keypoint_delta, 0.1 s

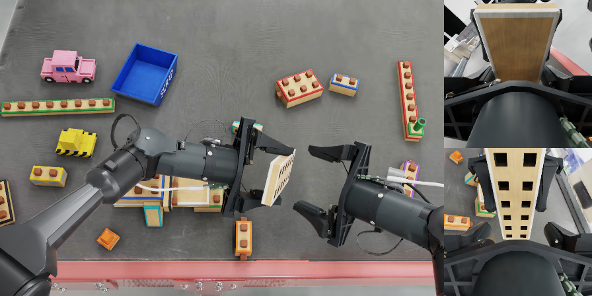R 165 624 273, -67 49 56, 19 -61 77, 76. L 114 627 283, 97 25 -3, -18 62 -77, 63. Camera 840, 3 88 47, 100 -3 0

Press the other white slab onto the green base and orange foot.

R501498496501503498503497505 L500500500508475532493525469
